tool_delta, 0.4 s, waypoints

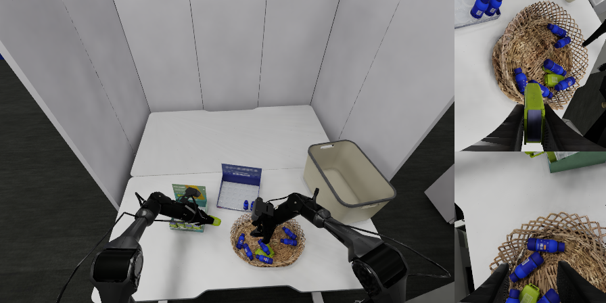R 79 811 381, -60 80 0, 23 17 96, 41. L -91 800 414, 76 65 5, 55 -59 -59, 14. Camera 994, -2 72 69, 100 3 0

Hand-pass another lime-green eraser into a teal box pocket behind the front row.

R467510502479456563502 L495429453530470559486
